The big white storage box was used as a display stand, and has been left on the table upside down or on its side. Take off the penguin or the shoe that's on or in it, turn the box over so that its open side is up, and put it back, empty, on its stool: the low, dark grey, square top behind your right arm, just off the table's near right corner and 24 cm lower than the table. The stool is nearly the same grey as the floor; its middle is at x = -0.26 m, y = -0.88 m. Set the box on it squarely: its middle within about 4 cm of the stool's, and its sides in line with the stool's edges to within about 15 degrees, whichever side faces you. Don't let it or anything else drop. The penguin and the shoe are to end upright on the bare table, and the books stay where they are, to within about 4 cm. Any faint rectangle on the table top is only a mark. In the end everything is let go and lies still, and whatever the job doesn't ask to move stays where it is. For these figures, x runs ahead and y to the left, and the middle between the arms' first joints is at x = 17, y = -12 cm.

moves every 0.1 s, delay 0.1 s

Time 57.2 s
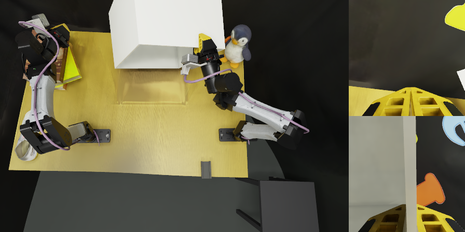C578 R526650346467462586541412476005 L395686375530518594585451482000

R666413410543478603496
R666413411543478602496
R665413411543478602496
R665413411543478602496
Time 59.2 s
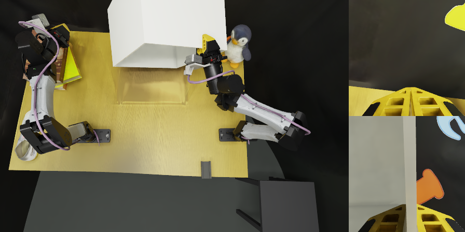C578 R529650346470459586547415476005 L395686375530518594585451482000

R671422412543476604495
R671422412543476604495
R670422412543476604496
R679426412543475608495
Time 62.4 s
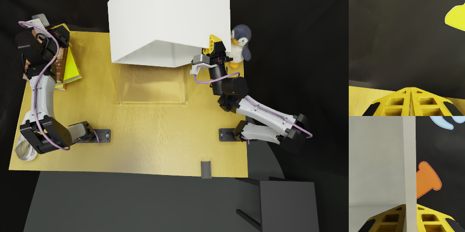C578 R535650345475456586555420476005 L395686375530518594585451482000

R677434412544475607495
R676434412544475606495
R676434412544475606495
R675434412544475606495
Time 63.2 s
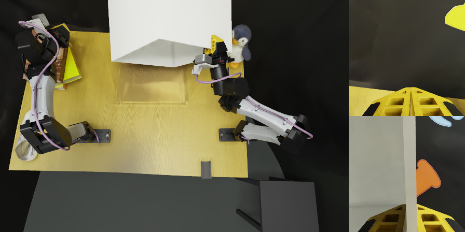C578 R536650345476455586558422476005 L395686375530518594585451482000

R680437411544475608495
R679437411544475608495
R678437411544475607495
R677437411544475607495
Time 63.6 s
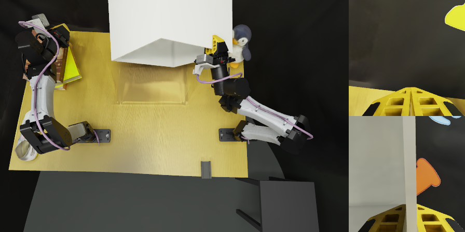C578 R537650345477455586559423476005 L395686375530518594585451482000

R676437411545475606495
R675437411545475606495
R682441412545475609495
R681441412545475609495
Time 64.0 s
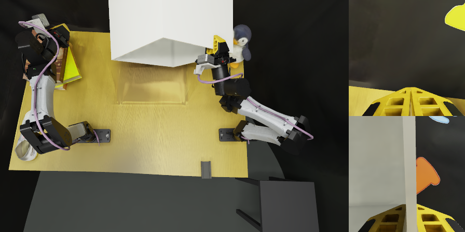C578 R538650345478455586560424476005 L395686375530518594585451482000

R680441412545475608495
R679441412545475608495
R678440412545475607495
R677440412545475607495
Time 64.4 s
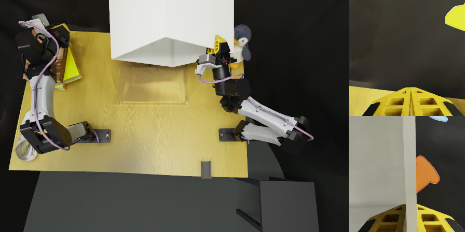C578 R539650345479454586561425475005 L395686375530518594585451482000

R676440412545475606495
R683444412545475610495
R682444412545475609495
R681444412545475609495
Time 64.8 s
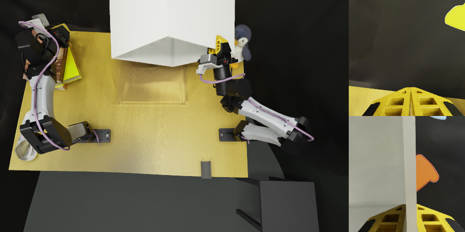C578 R540650345480454587563426475005 L395686375530518594585451482000

R679444412545475608495
R678443412546475607495
R683447412546475610495
R682447412546475609495
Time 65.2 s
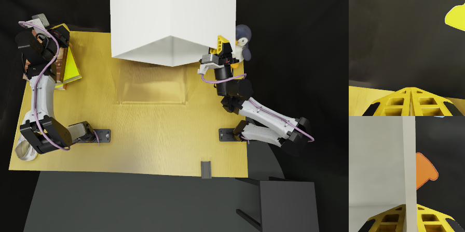C578 R542650345481454587564427475005 L395686375530518594585451482000

R681447412546475609495
R679446412546475608495
R684450412547474611495
R683450412547475610495
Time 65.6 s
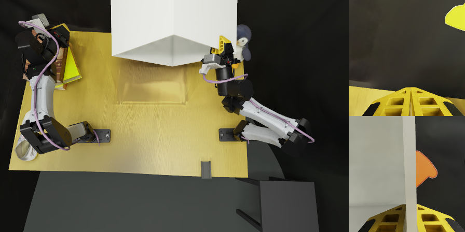C578 R543650345482454587566429475005 L395686375530518594585451482000

R681449412547475609495
R679449412547475609495
R682451413547475610495
R680451412548475609495
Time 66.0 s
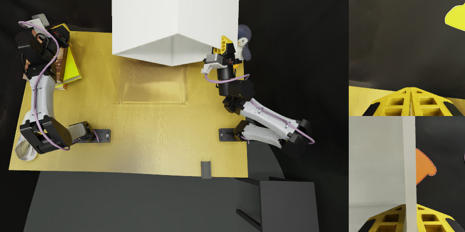C578 R545651346484453587567430475005 L395686375530518594585451482000

R682453413548475610495
R681454413548475610495
R681454413549475610495
R678454413549475609495
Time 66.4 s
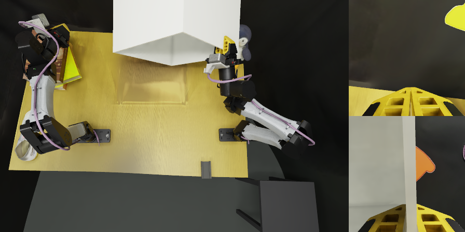C578 R547651346486453587570433475005 L395686375530518594585451482000

R676453413549475608495
R673453412550475607495
R671452412550476606495
R668451412550476604495
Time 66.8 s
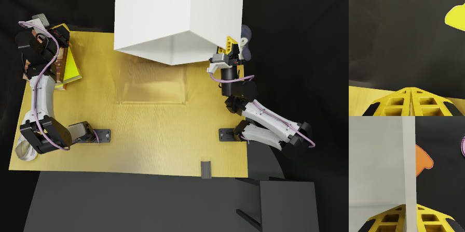C578 R550652346488453588573436475005 L395686375530518594585451482000

R665451412550476603495
R662450411551476602495
R659449411551477601495
R656448411551477599495
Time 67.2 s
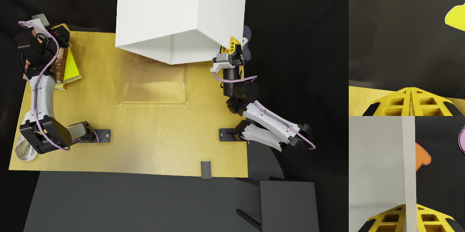C578 R553652346491453588575439475005 L395686375530518594585451482000

R653448411552477598495
R651447411552477597495
R647446411552478595495
R643446411552478593495
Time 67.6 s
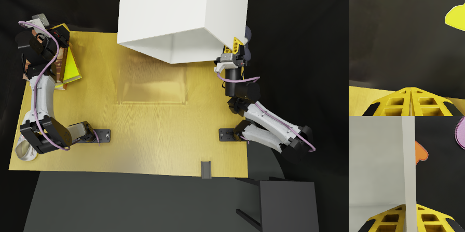C578 R556653346494453588578443475005 L395686375530518594585451482000

R641445410553478592495
R637444410553478590495
R632442410553479588495
R629442410553478587495
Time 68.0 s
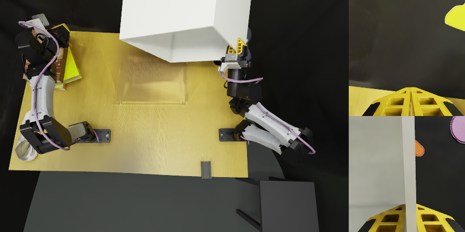C578 R560654346498453588581448474005 L395686375530518594585451482000

R626441410553479585495
R620439411554480583495
R614437411554480580495
R610437411554479578495
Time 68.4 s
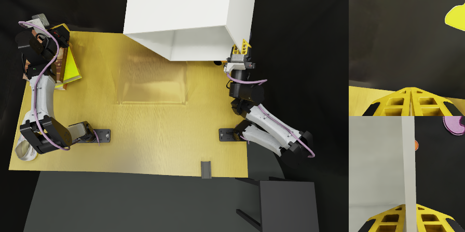C578 R565655346502452588585454473005 L395686375530518594585451482000

R607436412554480576495
R598431412554481572495
R587428414555481567495
R581429414555481564495
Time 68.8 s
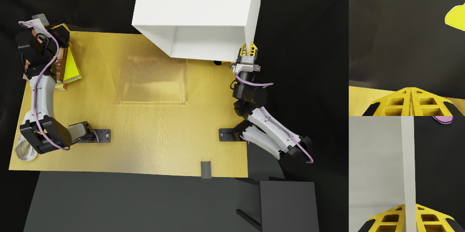C578 R574658345511452587590468471005 L395686375530518594585451482000

R572425416554482559495
R562421418554483554495
R555421420553483550495
R549420422551484546495
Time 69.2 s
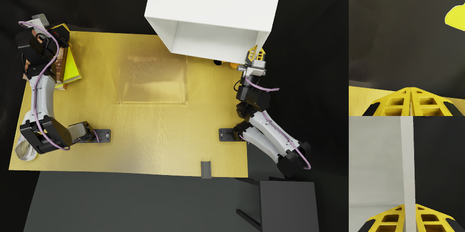C578 R580659343518450585593481469005 L395686375530518594585451482000

R546422424550485543495
R546424425549486542495
R545425427548486541495
R544427428547486540495
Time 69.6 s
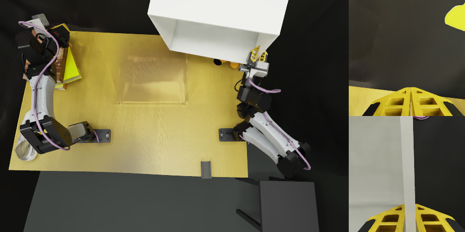C578 R581657341519448583594487470005 L395686375530518594585451482000

R542431432546487538495
R538436438543488535495
R533445446538489531495
R528458454532491526495
